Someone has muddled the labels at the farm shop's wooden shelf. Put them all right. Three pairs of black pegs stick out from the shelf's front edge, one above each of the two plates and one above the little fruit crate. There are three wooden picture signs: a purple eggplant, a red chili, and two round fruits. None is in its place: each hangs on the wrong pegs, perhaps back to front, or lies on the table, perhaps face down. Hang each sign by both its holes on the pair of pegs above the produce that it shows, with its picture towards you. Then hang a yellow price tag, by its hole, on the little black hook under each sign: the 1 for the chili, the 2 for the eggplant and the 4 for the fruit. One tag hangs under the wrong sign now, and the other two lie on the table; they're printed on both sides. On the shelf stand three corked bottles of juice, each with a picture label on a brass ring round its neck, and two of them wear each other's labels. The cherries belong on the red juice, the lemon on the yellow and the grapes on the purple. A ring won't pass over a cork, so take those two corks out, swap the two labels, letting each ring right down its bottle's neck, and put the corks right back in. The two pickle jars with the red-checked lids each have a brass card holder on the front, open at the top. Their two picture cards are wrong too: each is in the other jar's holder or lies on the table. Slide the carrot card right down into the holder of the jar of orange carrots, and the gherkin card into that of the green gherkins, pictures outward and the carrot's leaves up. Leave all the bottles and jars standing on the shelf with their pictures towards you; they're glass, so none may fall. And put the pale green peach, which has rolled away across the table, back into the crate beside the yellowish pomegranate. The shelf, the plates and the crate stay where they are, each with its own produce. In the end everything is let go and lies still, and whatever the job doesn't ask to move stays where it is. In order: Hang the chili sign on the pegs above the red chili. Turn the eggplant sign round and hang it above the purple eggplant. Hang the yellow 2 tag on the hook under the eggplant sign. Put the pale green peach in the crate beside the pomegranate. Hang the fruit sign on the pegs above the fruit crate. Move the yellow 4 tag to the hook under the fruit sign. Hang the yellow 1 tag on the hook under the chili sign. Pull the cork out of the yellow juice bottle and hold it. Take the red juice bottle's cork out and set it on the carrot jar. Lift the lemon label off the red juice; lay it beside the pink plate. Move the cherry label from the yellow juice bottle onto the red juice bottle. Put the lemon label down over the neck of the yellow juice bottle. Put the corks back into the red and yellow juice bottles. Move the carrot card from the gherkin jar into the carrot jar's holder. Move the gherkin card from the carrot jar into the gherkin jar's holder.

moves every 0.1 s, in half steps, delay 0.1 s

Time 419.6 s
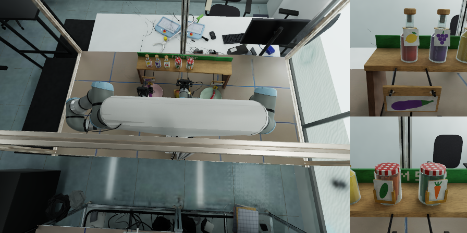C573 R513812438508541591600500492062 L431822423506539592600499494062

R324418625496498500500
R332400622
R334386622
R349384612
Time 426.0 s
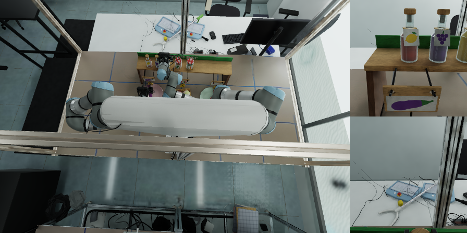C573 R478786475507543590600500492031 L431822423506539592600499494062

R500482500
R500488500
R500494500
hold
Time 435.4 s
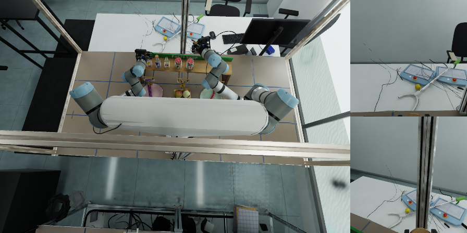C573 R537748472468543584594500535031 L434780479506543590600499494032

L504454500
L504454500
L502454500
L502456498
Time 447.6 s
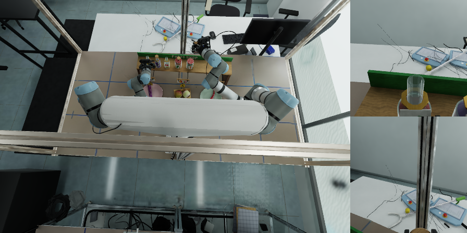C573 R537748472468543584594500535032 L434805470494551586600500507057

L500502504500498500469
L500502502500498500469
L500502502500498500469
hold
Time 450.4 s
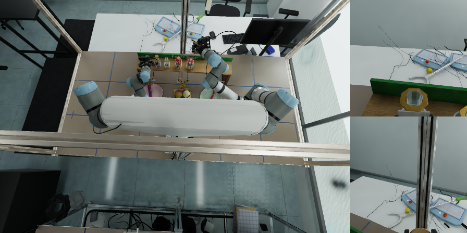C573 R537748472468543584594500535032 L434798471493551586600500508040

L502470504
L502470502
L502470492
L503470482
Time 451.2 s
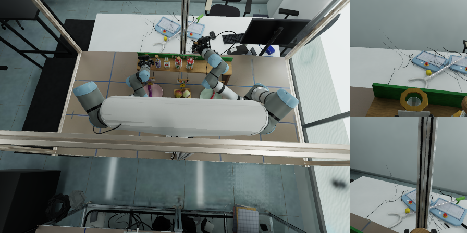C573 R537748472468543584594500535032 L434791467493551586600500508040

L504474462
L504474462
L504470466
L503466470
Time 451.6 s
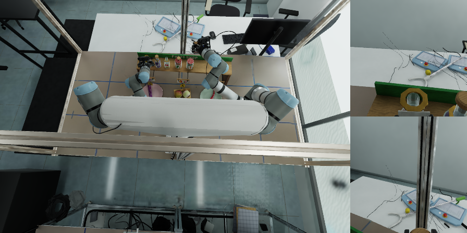C573 R537748472468543584594500535032 L435788463493551586600500508040

L503460474
L501456478
L501466484
L501464486
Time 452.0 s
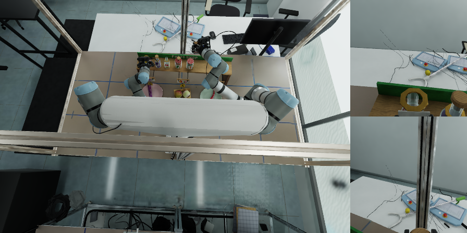C573 R537748472468543584594500535032 L435784459493551586600500508040

L503462486
L502468490
L502476494
L502484496
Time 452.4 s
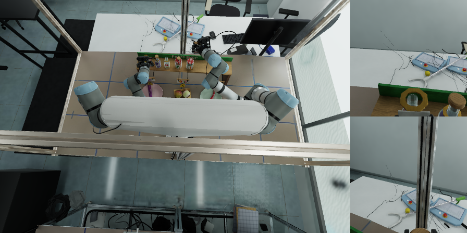C573 R537748472468543584594500535032 L435781458493551586600500508039

L502490500
L502492500
L500494502
L500496502
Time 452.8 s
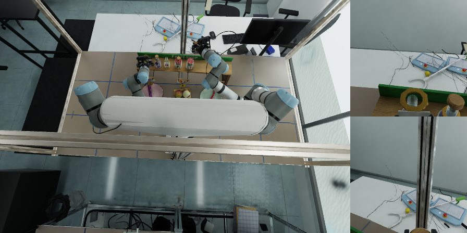C573 R537748472468543584594500535032 L435780458493551586600500508039

hold
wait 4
L516528491494504500490
L552600465482514503490
L604700421466528506490
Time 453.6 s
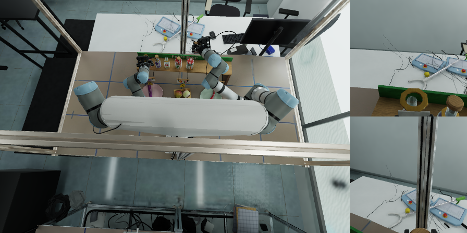C573 R537748472468543584594500535032 L436780457494551586600500507039

L596690423468526506490
L630772367454538508490
L601714389464530508490
L623782326450542508490
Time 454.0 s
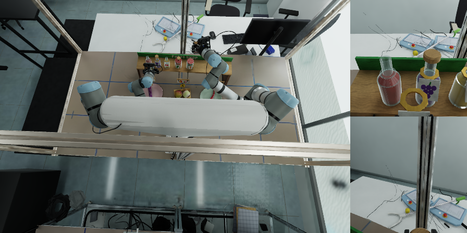C573 R537748472468543584594500535032 L450807446503564577600503494039

L593718357462532508490
L566664387470524505490
L578708332462532508490
L557660365470526505490
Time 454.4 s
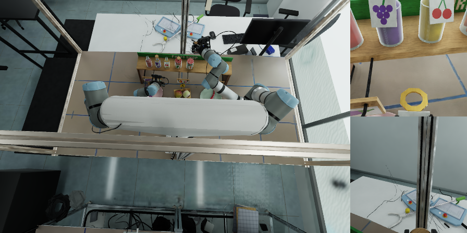C573 R537748472468543584594500535032 L461831430511575565598503480039

L568714302460536508490
L550666339468528506490
L549680311464532506490
L536652332470528505490
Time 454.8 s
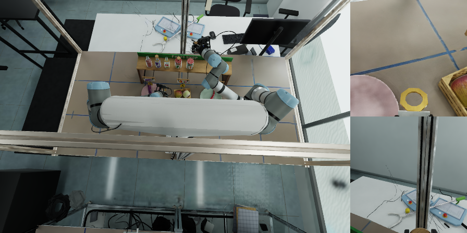C573 R537748472468543584594500535032 L469854410516584552595502467039

L524612371478520505490
L514574413486514503490
L506542452492508502490
L501522474496504502490
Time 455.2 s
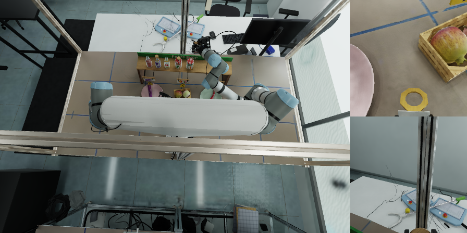C573 R537748472468543584594500535032 L472866396519588543592500460039

L499512486
L498508492
L496506496
L496504498
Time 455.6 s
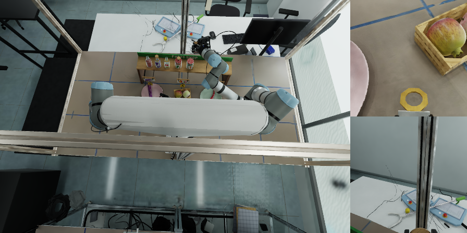C573 R537748472468543584594500535032 L472867394519589542591500459039

hold
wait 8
L502510502
L502520500498498502490
L502532500
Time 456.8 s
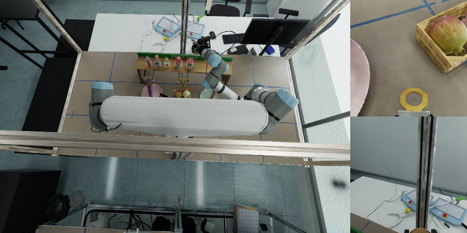C573 R537748472468543584594500535032 L471868394519589542591500459039

L502540500
L502544498498496504490
L502546498
L502536496
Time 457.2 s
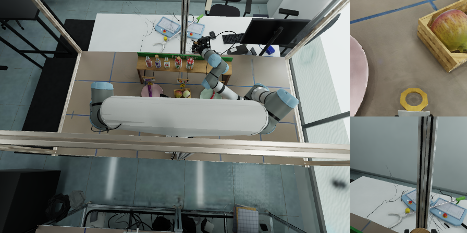C573 R537748472468543584594500535032 L471873394517589542592501460039

L502530496
L502524496
L502522496500500502490
L504522496
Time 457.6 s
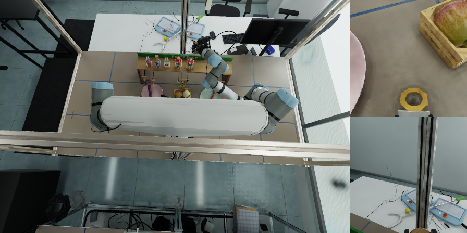C573 R537748472468543584594500535032 L471876394516589542592502461039

L504520496
L504516496
L502514496
L502512498
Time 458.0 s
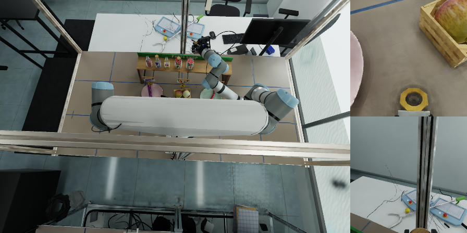C573 R537748472468543584594500535032 L471878394515589542592503461039

L502512498
L502512498
L502510498
L502506496
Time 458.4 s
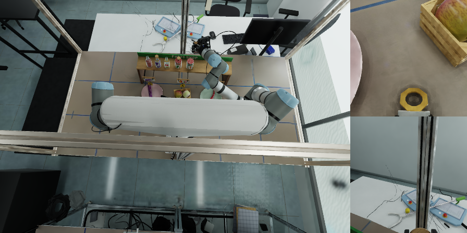C573 R537748472468543584594500535032 L471879394515589542592503461039

L502504496498500500519
L504502496498500500519
L504502496498500500519
L502502496498500500519
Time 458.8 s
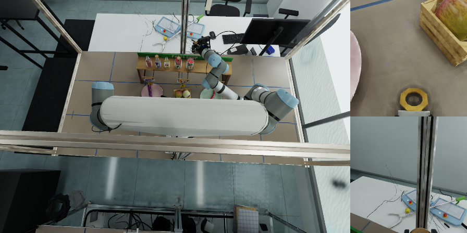C573 R537748472468543584594500535032 L472880394515590542592503461043

L500492498500500500514
L500480500
L500470500
L500462500
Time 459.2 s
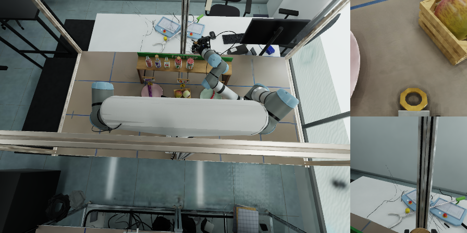C573 R537748472468543584594500535032 L472879394515590541592502461058

L498458502
L496456502
L496466504
L496476504
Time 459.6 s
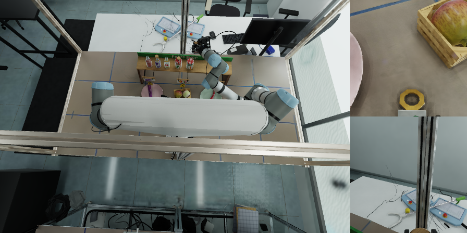C573 R537748472468543584594500535032 L472874393515590541592502461058

L496484504
L496490502
L498494502
L498496502
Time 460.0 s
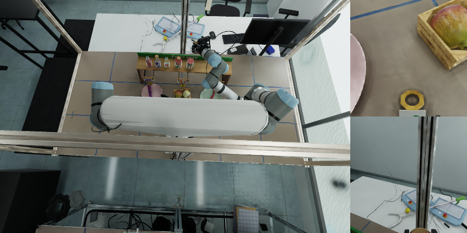C573 R537748472468543584594500535032 L472873393515590541592502461058

hold
L510470548510492498500
L536386656534476492500
L554264786565456485500
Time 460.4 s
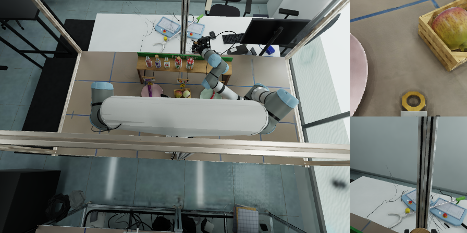C573 R537748472468543584594500535032 L472870397515589544593503463058

L551278764559458485500
L536318704547468488500
L526244741561460483500
L515300681547470488500
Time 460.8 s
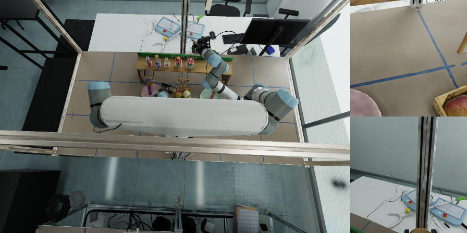C573 R537748472468543584594500535032 L478845427510575566598505479058

L511338640538476490500
L502280666547470488500
L500328624536476490500
L496314626540476490500
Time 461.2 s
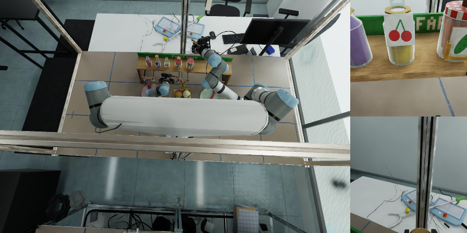C573 R537748472468543584594500535032 L479821448505560580600503492058

L496364588528482493500
L497408558520488495500
L500448532510494496500
L501474516506496498500
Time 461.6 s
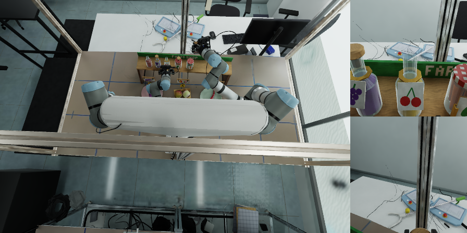C573 R537748472468543584594500535032 L478806458500551586600501499058

L502488508
L504494504
L504498502
hold
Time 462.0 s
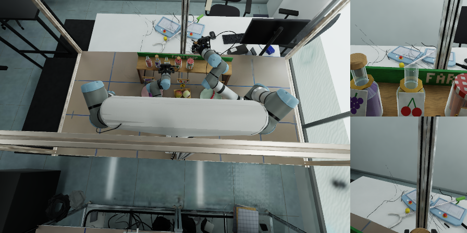C573 R537748472468543584594500535032 L478804459500550587600500500058

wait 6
L498502506
L497502516
L495502526
L494502534
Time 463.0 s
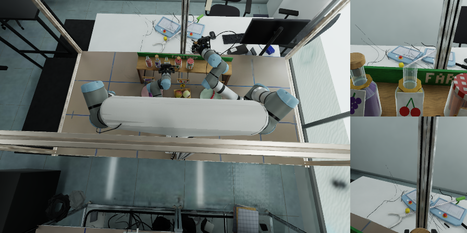C573 R537748472468543584594500535032 L478805460500550587600500500058

L494500538
L494500540498500500500
L496500534
L497500528
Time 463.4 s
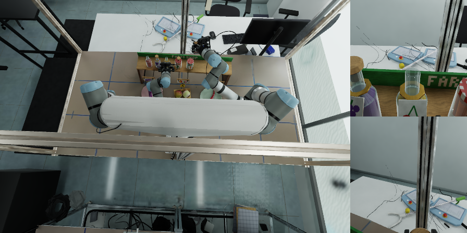C573 R537748472468543584594500535032 L477805464500550586600500500058

L497500522
L499502518
L499502516
L499502514
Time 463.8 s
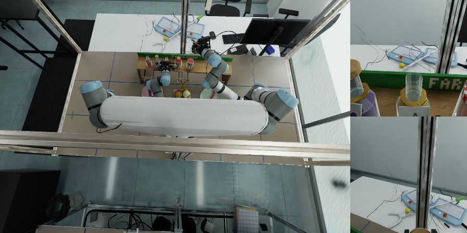C573 R537748472468543584594500535032 L477806466500551586600500500058

L499500512
L498498508
L500496506502498498468
L500496504502498498468
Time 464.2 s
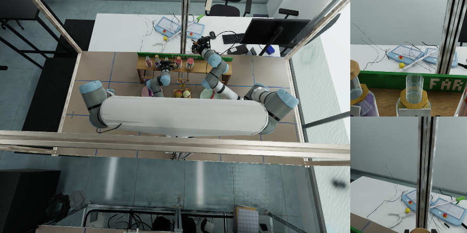C573 R537748472468543584594500535032 L477806467500551586600500500058

L500496504502498500468
L500496502
L500498502500500500480
L498500500500500500487
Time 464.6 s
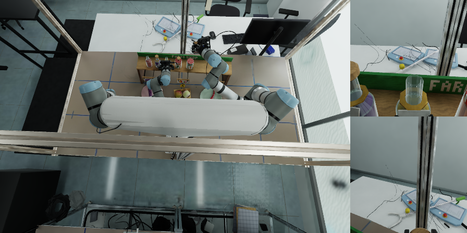C573 R537748472468543584594500535032 L477806468499550586600500501039

L498500500500500500487
L500502498500500500487
L500502498
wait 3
L500498498
L500494498
L500488500
L500486500
L500482500
L500478502
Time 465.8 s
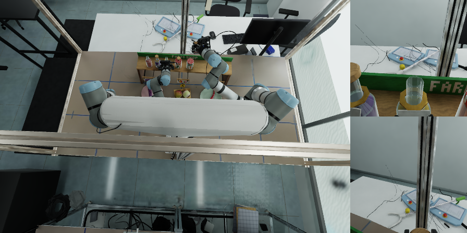C573 R537748472468543584594500535032 L477805467499550586600500501039

L500474502
L502470502
L502470502
L502468502
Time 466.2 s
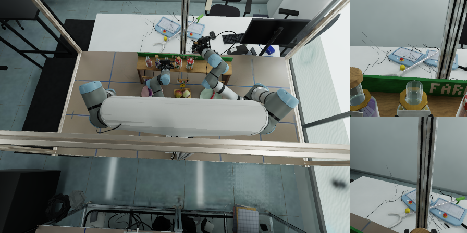C573 R537748472468543584594500535032 L477803467499550586600500501039

L502468502
L502468502
L500470502
L500470502
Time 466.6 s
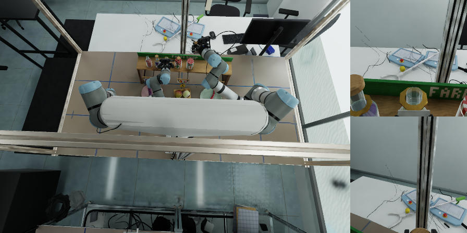C573 R537748472468543584594500535032 L477799467499550586600500501039

L500470502
L502470502
L502468502
L502468502
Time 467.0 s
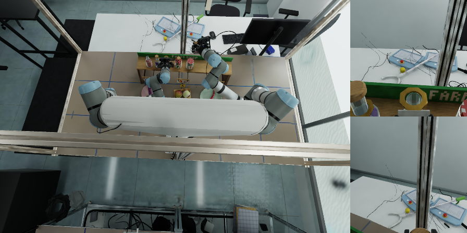C573 R537748472468543584594500535032 L477796467499550586600500501039

L502468494
L501466486
L501466480
L501464474
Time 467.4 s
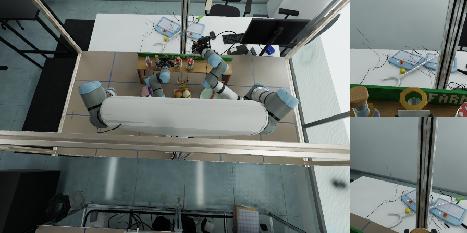C573 R537748472468543584594500535032 L477793467499550586600500501039

L501464472
L503464470
L500464468
L500466468
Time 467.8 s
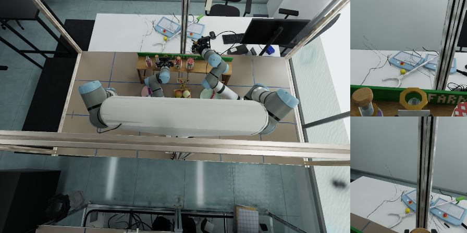C573 R537748472468543584594500535032 L476789463499550586600500501039

L500466468
L500466468
L500466468
L502466468
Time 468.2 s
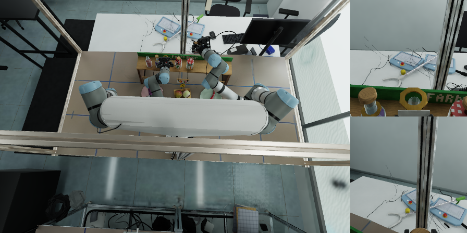C573 R537748472468543584594500535032 L476785459499550586600500501039

L502464468
L502464468
L501472476
L501480484
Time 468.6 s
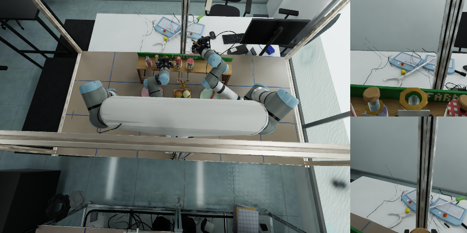C573 R537748472468543584594500535032 L476782456499550586600500501039

L502488490
L502492496
L504494498
L502496500
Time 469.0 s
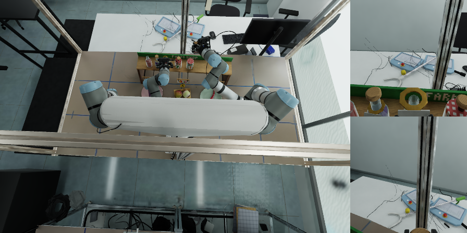C573 R537748472468543584594500535032 L476780455499550586600500501039

hold
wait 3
L490504504496500500490
L465514518492502502490
L426526536482502505490
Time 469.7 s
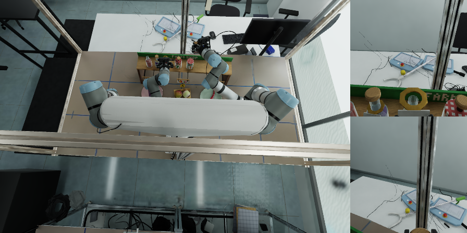C573 R537748472468543584594500535032 L476780455499551586600500501039

L382536550474504505490
L343542560466506506490
L315540557462508504490
L302534550460510502490
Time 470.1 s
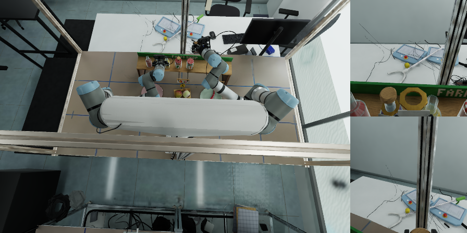C573 R537748472468543584594500535032 L462785461500560580600502499039

L306524536462510498490
L327514521466510498490
L366506511474508497490
L410502502484506497490
